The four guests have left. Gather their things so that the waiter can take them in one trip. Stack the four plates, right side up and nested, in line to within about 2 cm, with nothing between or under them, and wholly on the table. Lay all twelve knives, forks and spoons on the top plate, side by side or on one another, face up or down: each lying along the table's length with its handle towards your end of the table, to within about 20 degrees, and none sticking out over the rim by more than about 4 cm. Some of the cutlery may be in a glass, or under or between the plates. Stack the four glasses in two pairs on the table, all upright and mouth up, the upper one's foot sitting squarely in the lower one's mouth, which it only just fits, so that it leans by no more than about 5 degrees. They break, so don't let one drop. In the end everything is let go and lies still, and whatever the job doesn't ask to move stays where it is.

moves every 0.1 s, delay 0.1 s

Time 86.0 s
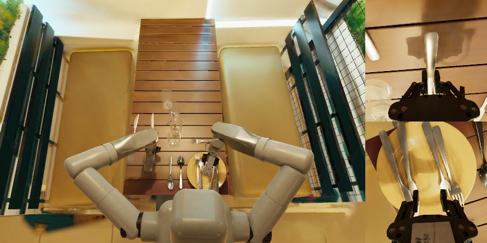C567 R535777309485593468407498537035e600677290 L458798326500600500400500506011e401694287

R488495520493511514500 L502499464499499500490
R487495519493511515500 L508497466e489505488
R488495520493511514500 L513495468500499499490e493504493
R488495520493511514500 L522492472500498499490
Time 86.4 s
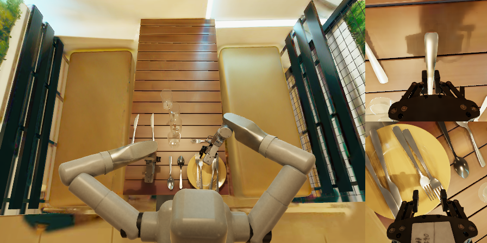C567 R529774317461584463416484552035e605685291 L460797312500600499400500504011e398695283

R489496521493511514500 L525490476
R489496520493511514500 L530490481500500499490
R489496520493511514500 L532491483
R488495520493511514500 L533492486501500500490e528485524
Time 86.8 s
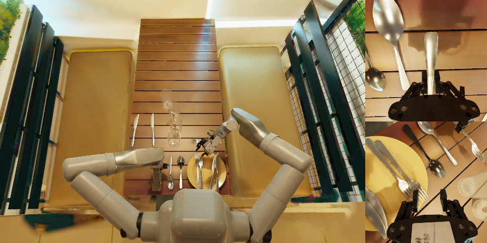C567 R523771325439569462430474566035e606693292 L471793303500600498400500501011e403693287

R489496520493511514500 L534493487e533482525
R489496520493510514500 L534493491501501501490
R489496520493510514500 L535493492
R488496519493510514500 L536494494
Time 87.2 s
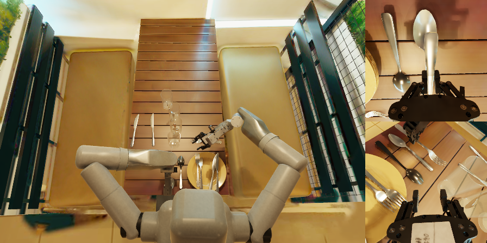C567 R518768334420551467447468579035e606701294 L485790298499600499400499500011e415688297

R488497518493510514500 L537495494e539487517
R488497518493510513500 L537495494e542485515
R488497519493511514500 L536495498
R488496519493510514500 L538495497
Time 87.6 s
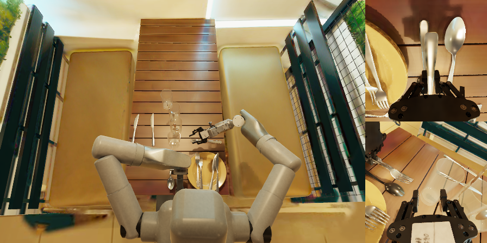C567 R512765342407530477467467588035e605709295 L499788296499600499400499500011e431685303

R488497518492510514500e492520503 L538495495
R487496518493510514500 L538496495e540491505
R488498517493510513500 L538496495e540490503
R487497518492510514500 L537497498
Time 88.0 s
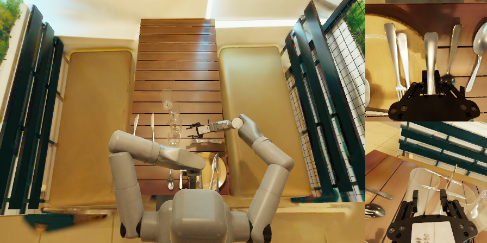C567 R507762351401508490488472595035e602718296 L514787294499600498400499500011e445684307

R487496517492509514500 L538498495
R483497513493509514500 L533506494
R481497509493510514500 L529512495
R487500502495505508500 L516517497
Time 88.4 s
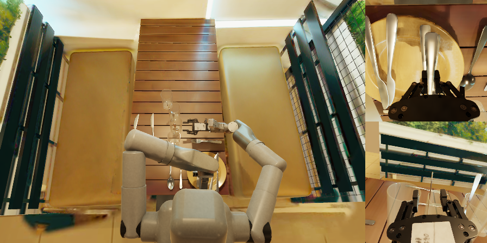C567 R501759358401487505508482598035e599725296 L527789292499600499400499501011e457685308

R495502497 L506519499
L501512499499499500514
L502504499500499499510
L502500500500500499507
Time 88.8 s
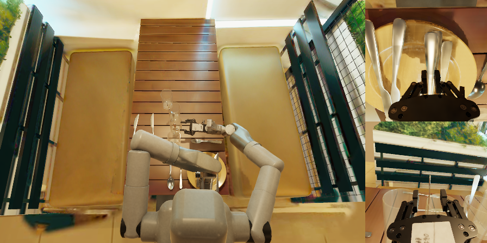C567 R500760357401485506508483598035e598727296 L528793292500600499400500500020e461688309

hold
L501491500
L501483500
Re502504497 L503485501
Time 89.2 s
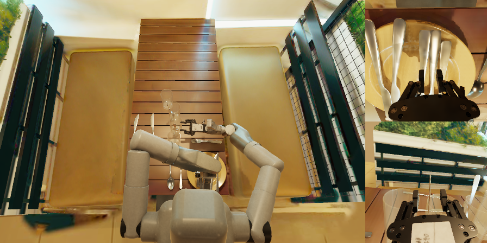C567 R500760357401485506508483598035e598728296 L528790292499600498400499500020e460687308

Re502505497 L502487500
L501487500
L502488500
L502490500
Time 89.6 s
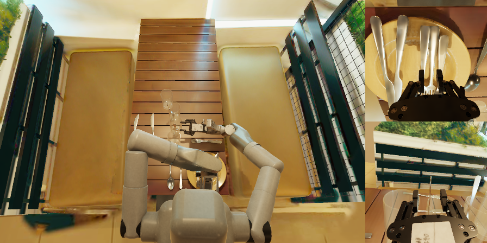C567 R499759357401484505508484598035e598729295 L528785292500600499400500500020e459685308

L502492500
L502492500
L501492500
L502492500e501489496
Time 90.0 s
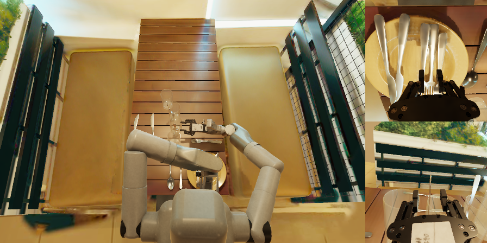C567 R500760357401485505508484598035e598729295 L528783292500600499400500500020e458683307

L502494500e502489496
L501497501
hold
hold
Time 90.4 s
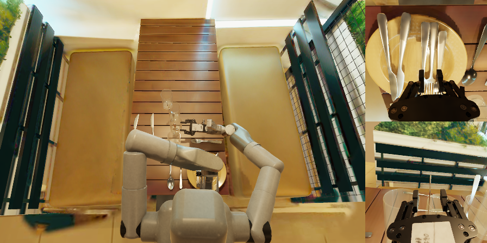C567 R500760357401485505508484598035e598729296 L528781292500600499400500500020e458680306

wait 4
R489498501
R478496503
R472495501
R475495502
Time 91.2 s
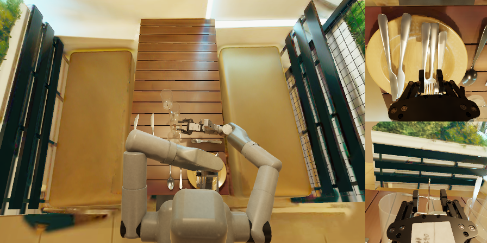C567 R493759358401485506509484598035e595729297 L528781292500600499400500501020e458680306

R482497501
R487497500
R493499500501500500465
R497499500501500500465
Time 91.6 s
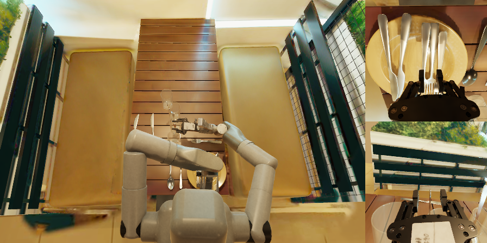C567 R488758358401485506509484598023e592729298 L528781292500600499400500501020e458680306

R499499500501500500478
hold
hold
hold
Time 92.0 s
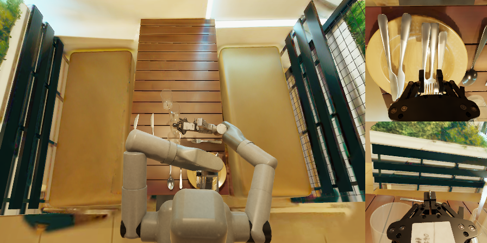C567 R488758359401485506509483598002e592728299 L528781292500600499400500501020e458680306

hold
R499490499
R499482498
R500475498
R500473498
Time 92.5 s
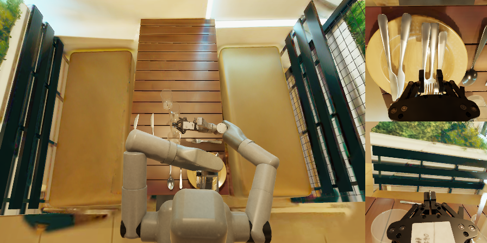C567 R487752358401484506509483598002e594726299 L528781292500600499400500501020e458680306

R500483498
R501494499
hold
hold
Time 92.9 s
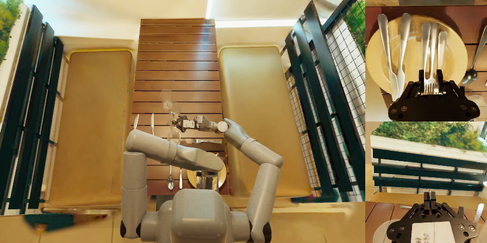C567 R487748358401484506509483598002e596722299 L528781292500600499400500501020e457680306

R500486499 L488497504500499500513
R500471498 L475494507500499500513
R501475499 L481495507500499500509
R501474499 L485495506
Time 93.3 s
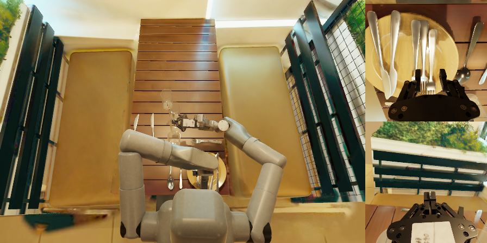C567 R487740357401485506508482598002e598718298 L522779293500600498400500499032e452678305

R500469498 L481495507e484485492
R500462498 L477494509e481482490
R500462498 L476494511
R500462498 L476494511
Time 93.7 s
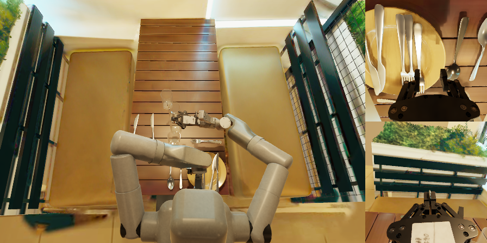C567 R487728356401485506508483598002e602711297 L514777296500600498400500500033e445674302

R500464498 L479495510
R503473493502500499499 L475495513e479488488
R507481488504500496499 L470494515501499500500e475486485
R511498482507499494499 L468494520
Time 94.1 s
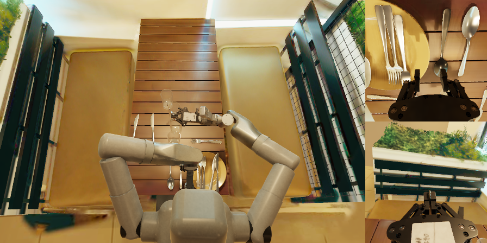C567 R488717354401487506508480598002e606705294 L504775301500600499400500500033e435671298

R514512478509499493499 L469495520
R515521477509499492499 L470496521500498500500
R515520477510499492499 L470497521e479496487
R514519477509499492499e517500484 L471498524e482497488
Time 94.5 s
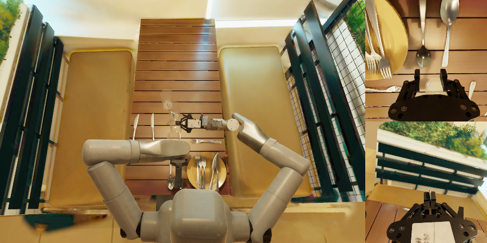C567 R494725344400499503503465594002e613702289 L492774308500600498400500499033e424670293

R514519477509498493499e517501484 L472498526
R514519478509498493499 L474499526501498500500
R514521477509498493499 L474499526
R514519477509498493499 L474500526500498500500
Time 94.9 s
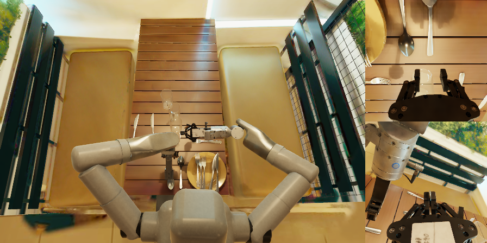C567 R500733335400510500496452588002e619701283 L481774318500600499400500499033e418670290

R514520477508497493499 L474500527
R514520477509497493499 L474503527
R514520478509497493499 L475504528500498500500e487517501
R513519477509496493499 L477506528e489519503
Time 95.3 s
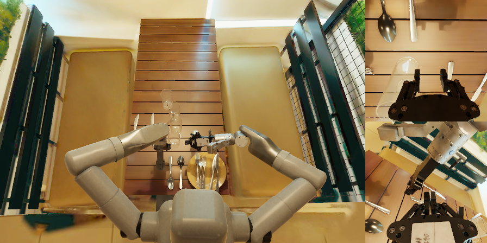C567 R505743326402521498485441580002e624701276 L470774329500600499400500497033e413674288

R513519477509496493499 L480507528
R514519477508496493499 L482509529500498500500
R514519477508496494499 L482511529
R513519478509496494499 L484515529e501519510
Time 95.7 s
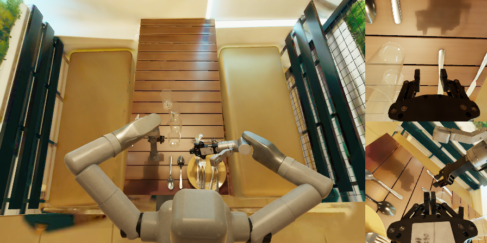C567 R511752316405532495474433569002e628701270 L463777341500600500400500496033e412680291

R513520477508495493499 L486517529e502522512
R513520477508495493499 L489518528
R513520477508495494499 L491519529500498500500
R513519477508495494499 L492520529
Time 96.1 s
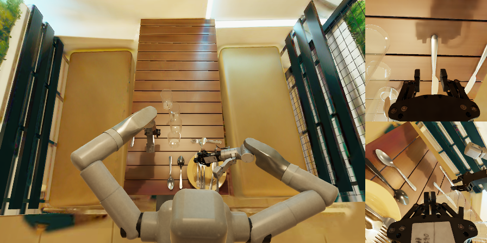C567 R517761307410543493461428557002e631702263 L457785353500600500400500495033e414687296

R513520476507494494499 L492520528
R513520476507494494499 L493523523e509524512
R513521476507494494499 L494526518e508525510
R513520475507494494499 L498518508
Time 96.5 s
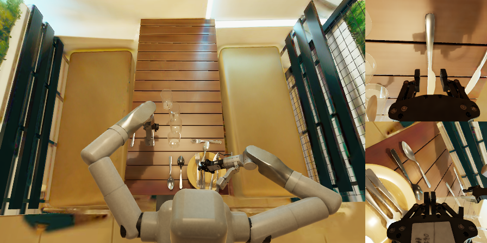C567 R523770298416553491449426544002e634704256 L454794363500600500400500494033e418694300

R513520475507493494499 L500506502
R512520475506493494499
R512520476506493494499
R512521476506492494499
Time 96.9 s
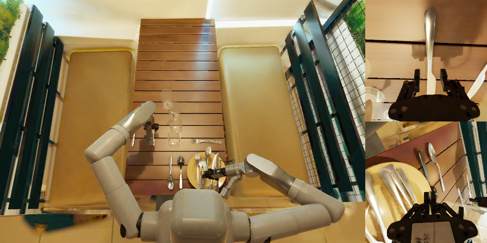C567 R529779289422562489438427529002e636706250 L454795363500600500400500494033e419696301

R511523477506492494499
R508525481505493495499
R505526485504494496499
R502523492501497498499
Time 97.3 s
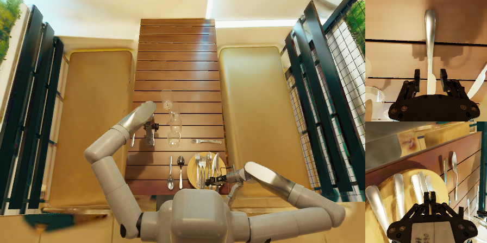C567 R533789282429570488429431515002e636707248 L454795363500600500400500494033e419696301

R500519496
R501512499499500500525
R500505498499500500525
R500501499500500500519e501504496
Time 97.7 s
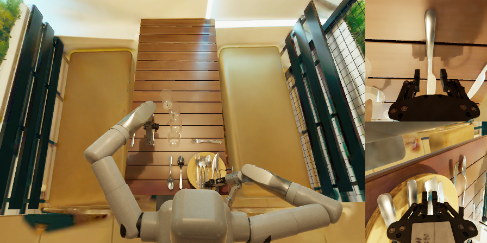C567 R533793281429569487430430515022e636708250 L454795363500600500400500494033e419697301

R501501499500500499505e501504496
R504493499
R506486499
R503487502
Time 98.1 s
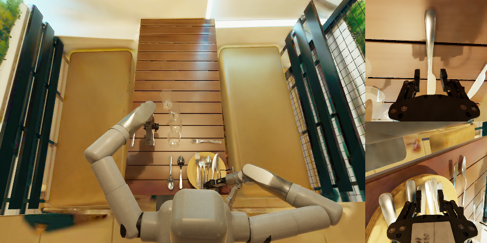C567 R534791280430570486429431515026e636709248 L454795363500600500400500494033e419697301

R502488502
R503488501
R503488502
R502490501
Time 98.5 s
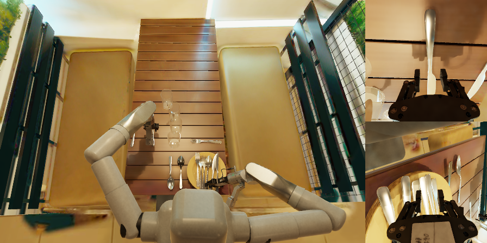C567 R535786281430570486429431515026e637708244 L454795363500600500400500494033e419697301

R501492501
R501492501
R502492501
R502493500
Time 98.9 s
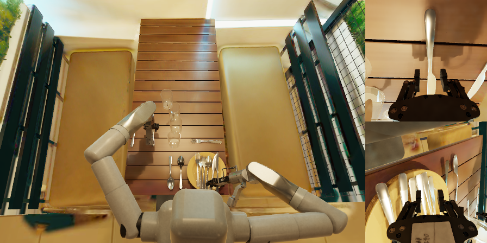C567 R536783281430570486429431515026e637708242 L454795363500600500400500494033e419697301

R501495500
R500497500
hold
hold
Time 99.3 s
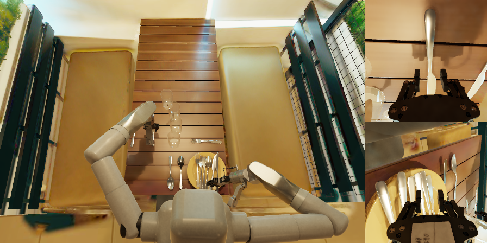C567 R536782281429570487429431515026e637707241 L454795363500600500400500494033e419697301

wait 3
L500503499
L500505499
L500507499
L500507499
L500507499
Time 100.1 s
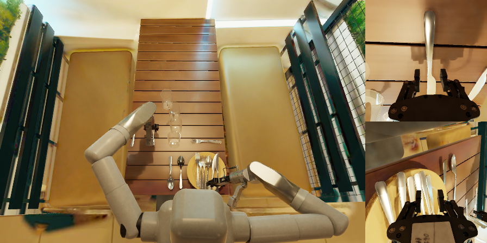C567 R536782281429570487429431515026e637707241 L454797363500600499400500494033e419698302

L500507500
L500505500
L500505500
L500506500
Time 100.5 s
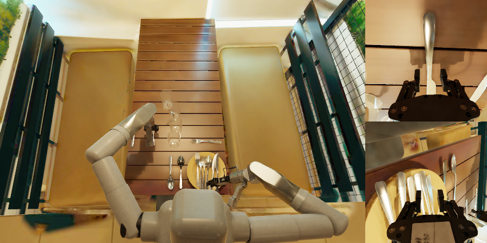C567 R536782281429570487429431515026e637707241 L454800363500600500400500494033e419699302

L501507500
L501507500
L500507500
L500507500
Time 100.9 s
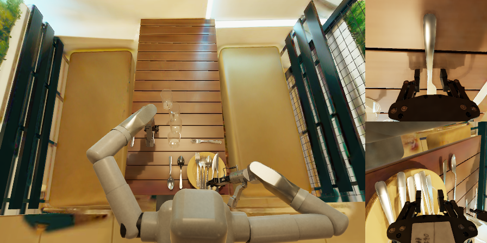C567 R536782281429570487429431515026e637707241 L454803362500600499400500494033e420700302

L501505500
L501503500
L500502500
L500502500
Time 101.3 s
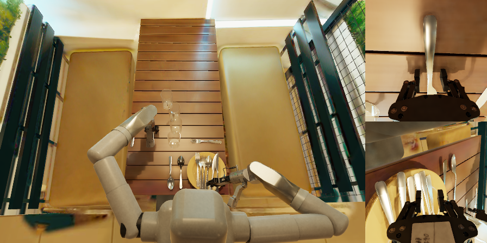C567 R536782281429570487429431515026e637707241 L454804362500600499400500494033e420701302

L501503500
L501503500
L500503500
L500502501
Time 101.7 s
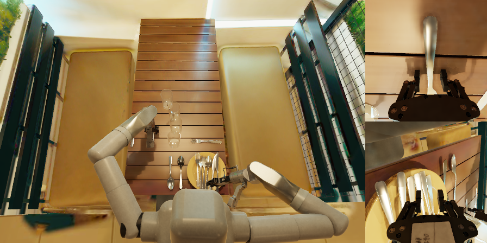C567 R536782281429570487429431515026e637707241 L454805362500600499400500494033e420702303

L500503501
L500504500
L500504499
L500505498
